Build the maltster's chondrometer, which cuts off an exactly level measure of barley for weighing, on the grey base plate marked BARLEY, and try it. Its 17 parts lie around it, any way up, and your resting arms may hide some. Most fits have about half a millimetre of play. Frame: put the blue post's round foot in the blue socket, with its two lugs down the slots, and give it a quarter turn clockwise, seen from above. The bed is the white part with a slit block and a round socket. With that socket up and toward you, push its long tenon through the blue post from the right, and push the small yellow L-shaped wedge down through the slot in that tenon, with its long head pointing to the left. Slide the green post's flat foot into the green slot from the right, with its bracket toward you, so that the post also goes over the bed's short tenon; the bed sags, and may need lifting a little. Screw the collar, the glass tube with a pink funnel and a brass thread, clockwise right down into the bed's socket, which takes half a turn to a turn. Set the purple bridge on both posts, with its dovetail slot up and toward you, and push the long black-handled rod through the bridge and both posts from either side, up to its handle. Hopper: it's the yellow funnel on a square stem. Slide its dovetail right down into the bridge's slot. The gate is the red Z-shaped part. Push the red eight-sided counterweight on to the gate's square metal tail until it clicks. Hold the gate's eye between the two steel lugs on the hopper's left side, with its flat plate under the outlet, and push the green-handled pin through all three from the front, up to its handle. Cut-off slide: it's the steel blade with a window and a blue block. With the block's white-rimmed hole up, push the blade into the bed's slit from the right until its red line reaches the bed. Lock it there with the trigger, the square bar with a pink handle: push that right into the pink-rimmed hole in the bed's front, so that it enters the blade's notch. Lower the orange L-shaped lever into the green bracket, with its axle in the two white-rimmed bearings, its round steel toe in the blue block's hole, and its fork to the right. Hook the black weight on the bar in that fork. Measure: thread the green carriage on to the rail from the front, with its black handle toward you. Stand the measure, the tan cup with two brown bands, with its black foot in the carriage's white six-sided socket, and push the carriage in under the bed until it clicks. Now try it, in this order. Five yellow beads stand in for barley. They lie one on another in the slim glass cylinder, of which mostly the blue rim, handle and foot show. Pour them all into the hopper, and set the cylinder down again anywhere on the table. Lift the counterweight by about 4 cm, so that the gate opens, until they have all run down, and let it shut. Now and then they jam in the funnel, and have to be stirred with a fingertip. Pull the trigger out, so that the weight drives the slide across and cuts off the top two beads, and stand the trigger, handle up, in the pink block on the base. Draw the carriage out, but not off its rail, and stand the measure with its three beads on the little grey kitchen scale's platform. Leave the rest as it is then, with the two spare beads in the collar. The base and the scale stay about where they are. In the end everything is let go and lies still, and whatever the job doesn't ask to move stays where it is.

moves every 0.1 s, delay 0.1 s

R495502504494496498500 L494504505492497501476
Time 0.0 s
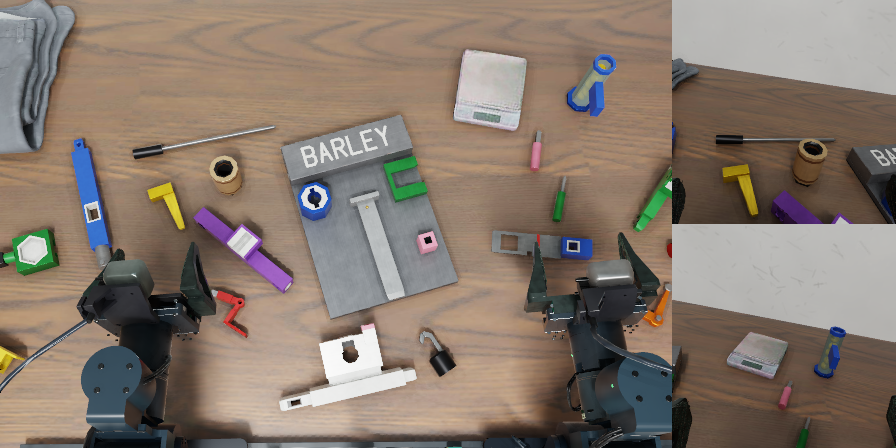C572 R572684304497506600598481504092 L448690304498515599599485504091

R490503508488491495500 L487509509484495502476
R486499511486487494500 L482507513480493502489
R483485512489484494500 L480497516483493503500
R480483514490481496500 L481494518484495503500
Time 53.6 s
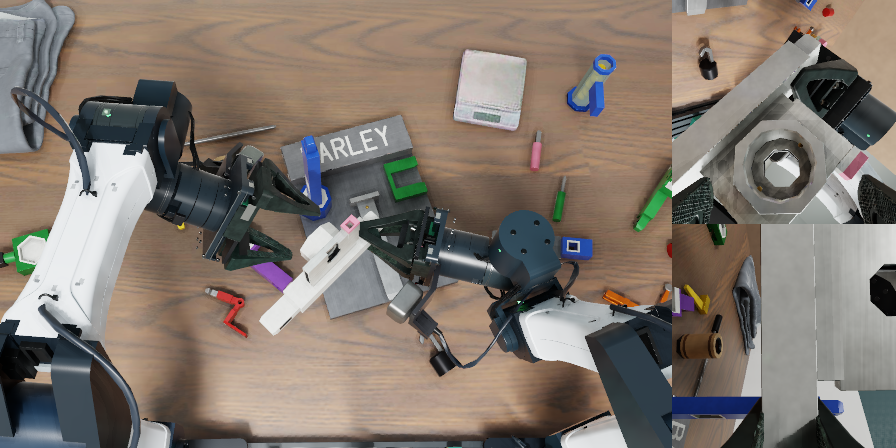C572 R508688309403503525498400504020 L495675302586548484550429550066

L507505493496499499500
L507505493497499498500
L507505494498499498500
L506504494497499498500
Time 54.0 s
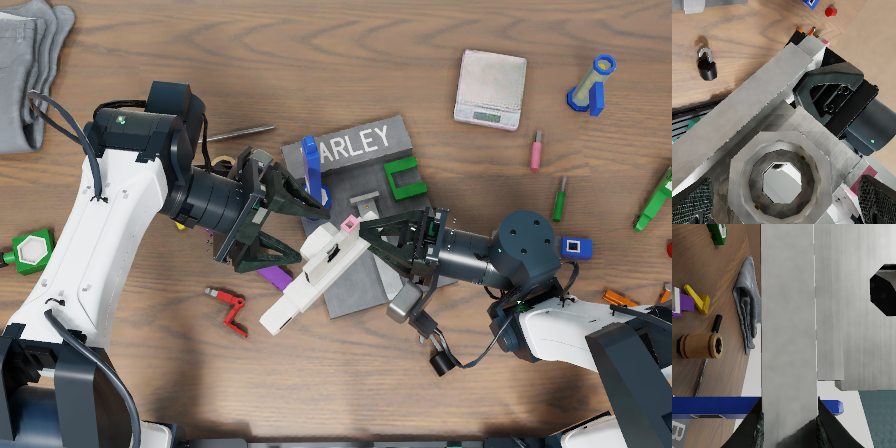C572 R508688309403503525498400504020 L497676301586549484550429550066

L505503494497499498500
L505503494498499498500
L504502494498499498500
L503501494497499498500
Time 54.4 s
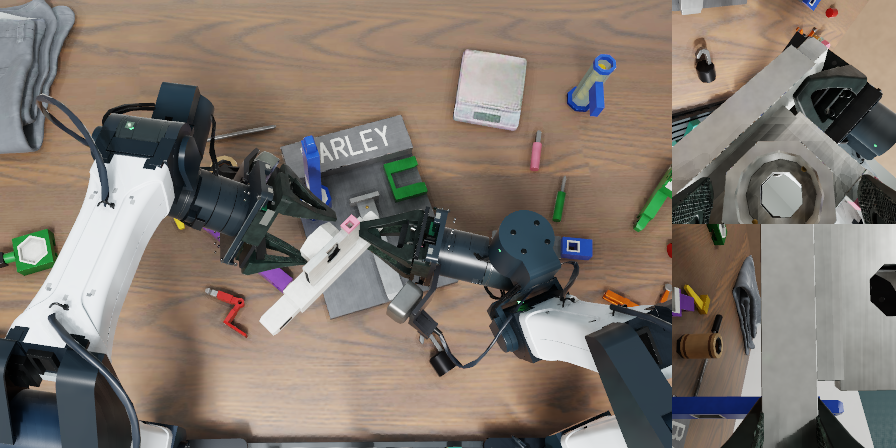C572 R508688309403503525498400504020 L498676301586549483550429550066

L501502495498499498500
L501502495498499498500
L501502495
L501501495
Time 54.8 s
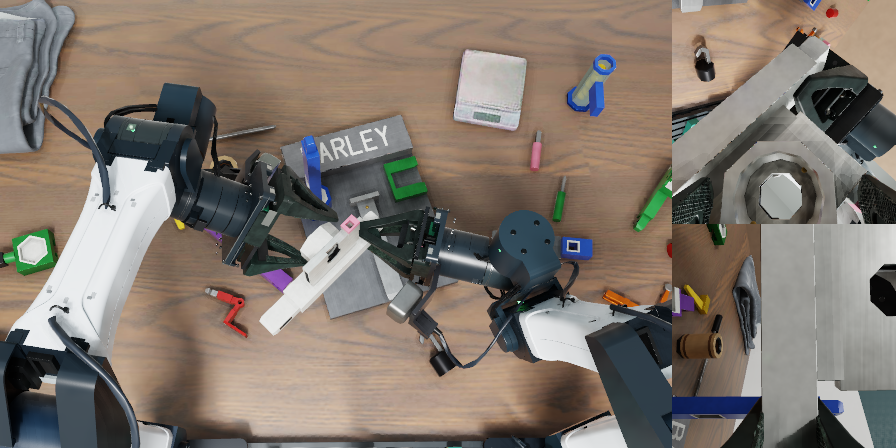C572 R508688309403503525498400504020 L498677301586549484550430552066

L501500497
L501499498
hold
hold
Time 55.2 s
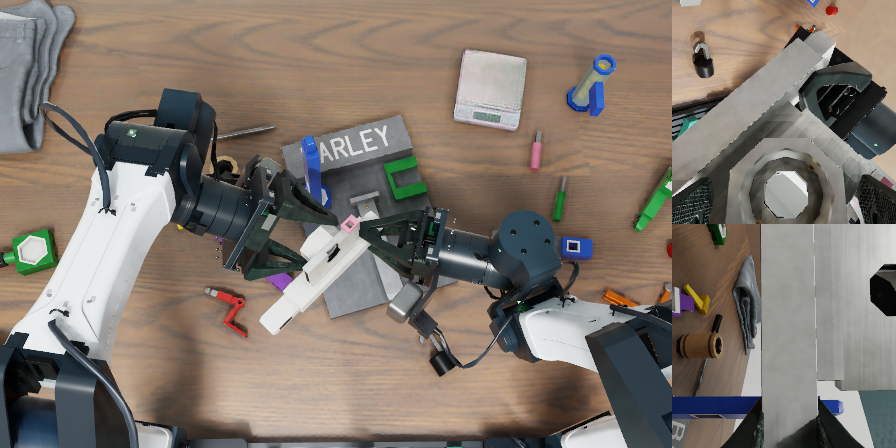C572 R508688309403503525498400504020 L499677300586547483548430552066

hold
hold
hold
L500501500500500500460
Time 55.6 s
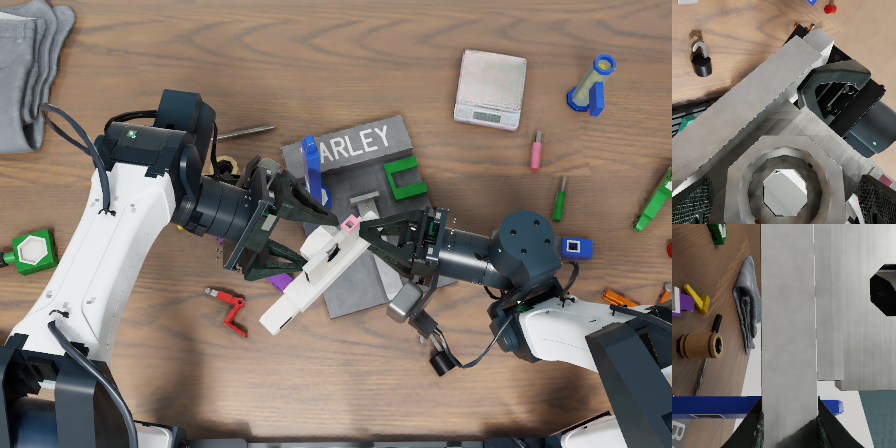C572 R508688309403503525498400504020 L499677300587547483548430552066

L500501500500500500460
L500500500500500500460
L500500500500500500460
L500500500500500500460
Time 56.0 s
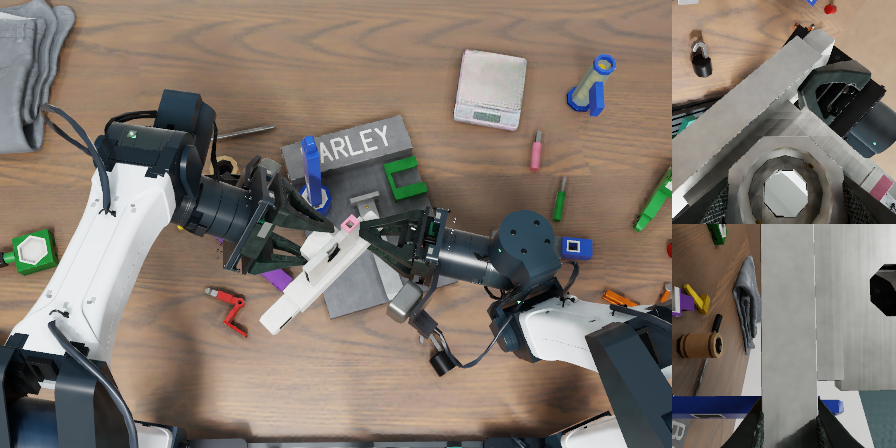C572 R508688309403503525498400504020 L499677300587547483548430552046

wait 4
R500500500500500500514
R500500500500500500514
R500500500500500500512
R500502499
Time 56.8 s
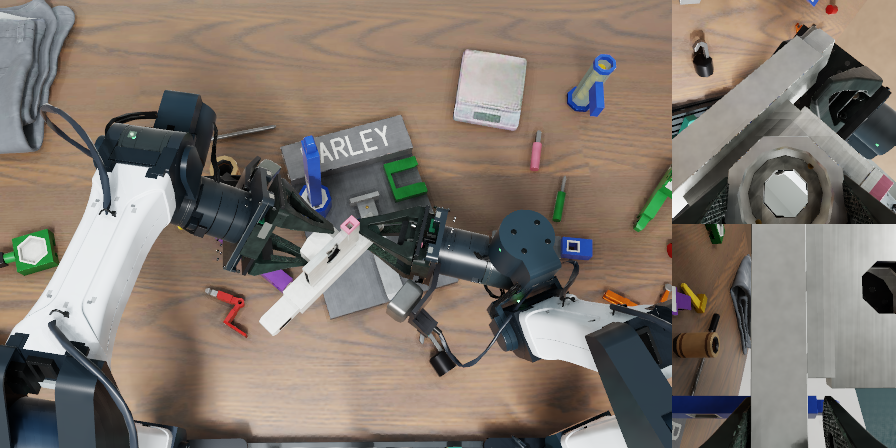C572 R508688309403502525498400503032 L499677300586547483548430553046

R500502499
R500502499
R506502497
R512502496
R517501493
R517501488
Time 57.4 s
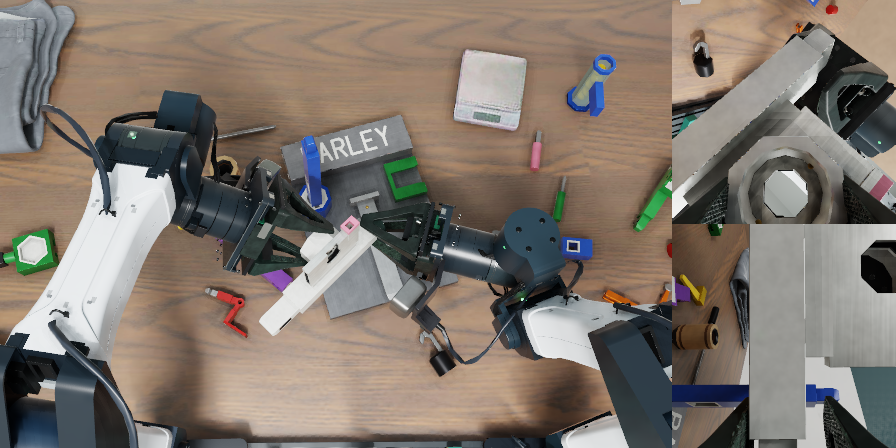C572 R512687311404502528499400503033 L499677300587547483548430553046

R515503484499497499500
R513504485499496499500
R511504485499496499500
R509505485499496499500
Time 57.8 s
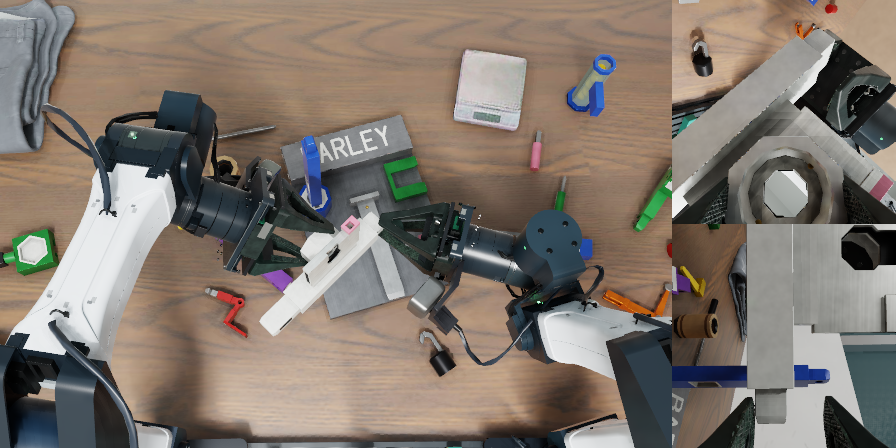C572 R516687310404502528499400503033 L499677300587547483548430553046

R508505484499496499500
R508506485499496499500
R507505486499497499500
R505505487499497498500
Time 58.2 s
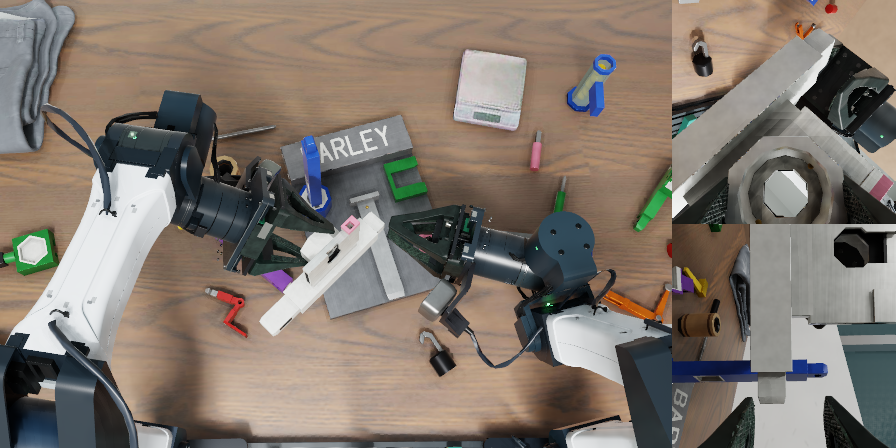C572 R519687309404502528499400504033 L499677300587547483548430553046

R502505488500497499500
R501504489501497499500
R501506489
R501507490
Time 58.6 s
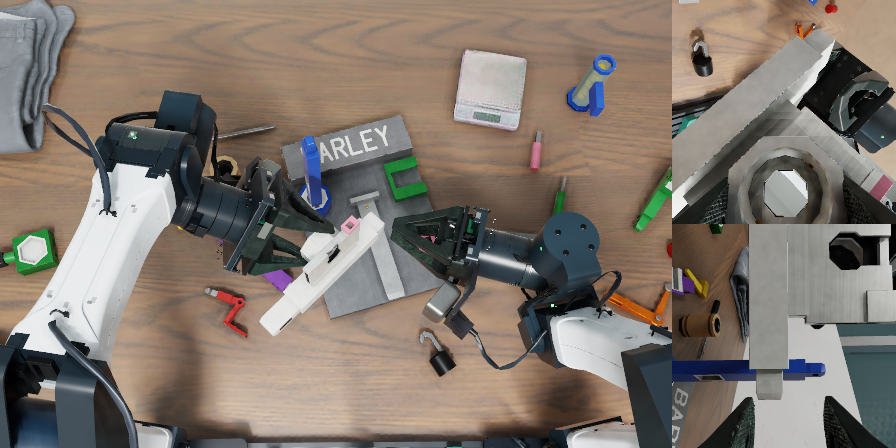C572 R519686308404502527499400503033 L499677300587547483548430553046

R501507490
R501505492
R500503495
R500501497
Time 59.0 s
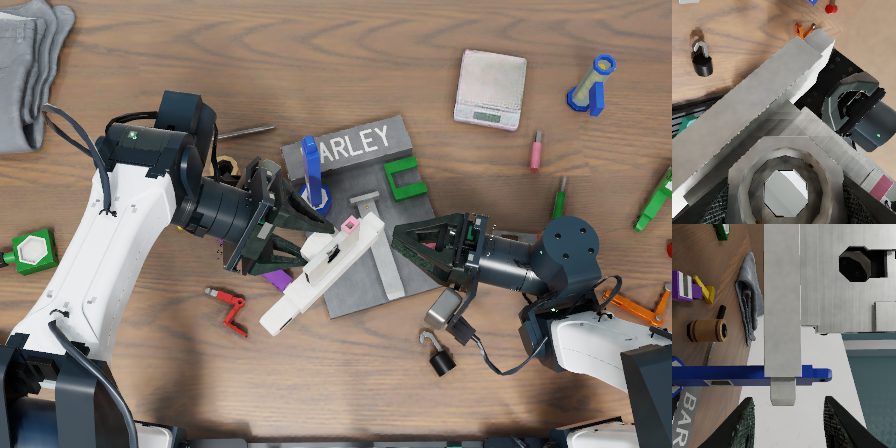C572 R519688306403503525498400504033 L499677300587547483548430553046

hold
hold
hold
hold
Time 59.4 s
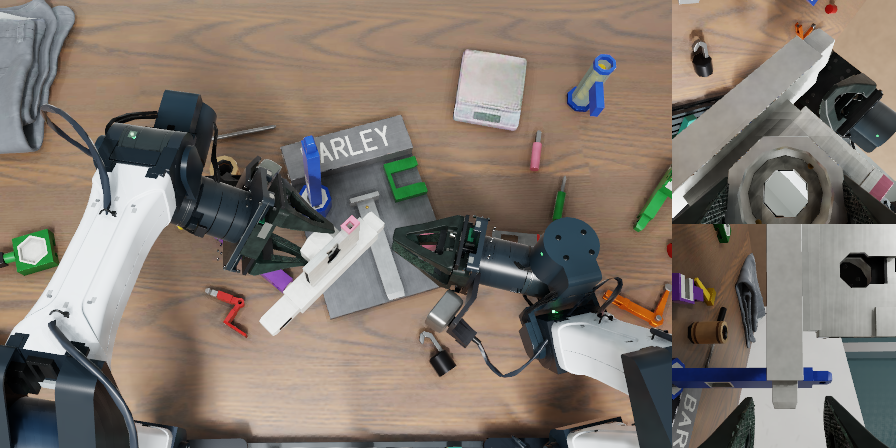C572 R519688306403503525498400504033 L499677300587547483548430552046

L499501504507502504490
L499502508515504508490
L500503511520506511490
L500504510522508513490
L502505511522508514490
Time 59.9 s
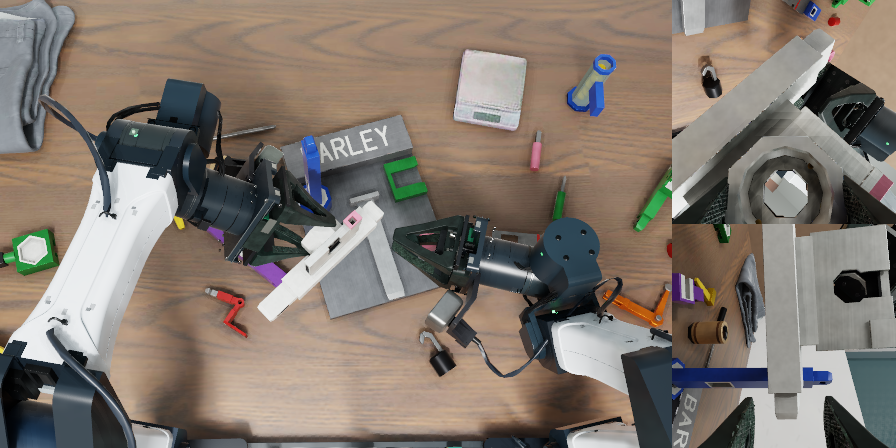C572 R519688306403503525498400504033 L499677303581558489558427535046

L503506512523508515490
L504507512523509515490
L505507513523509515490
L506508515524509515490
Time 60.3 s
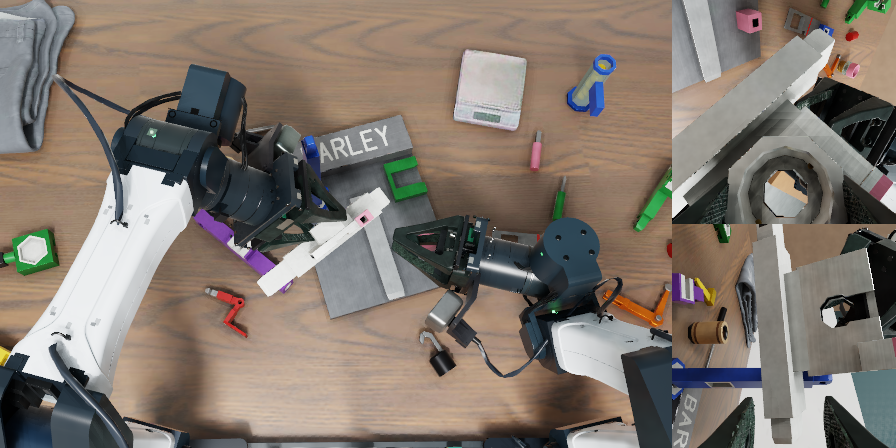C572 R519688306403503525498400504033 L502679307573569495568429515046

L508509517524508515490
L509511518524508515490
L510511520525507515490
L511514522525507515490
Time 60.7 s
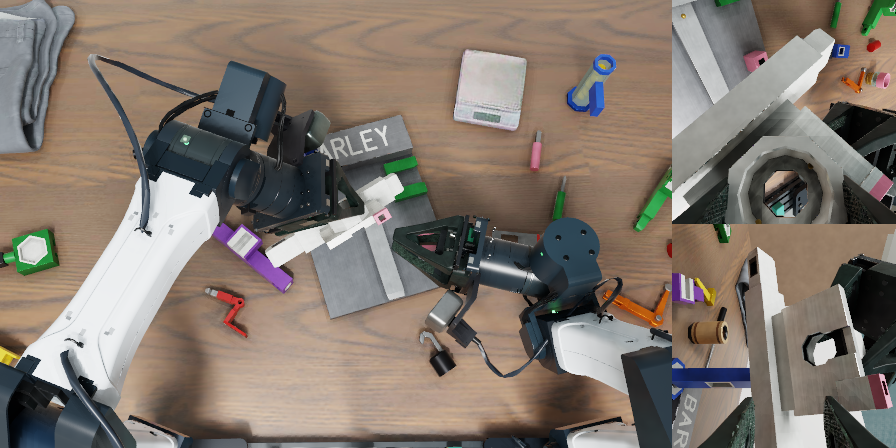C572 R519688306403503525498400504033 L507681312564576507576436491046

L511518523524506516490
L512525523523504517490
L513532525523503518490
L513543525521502520490
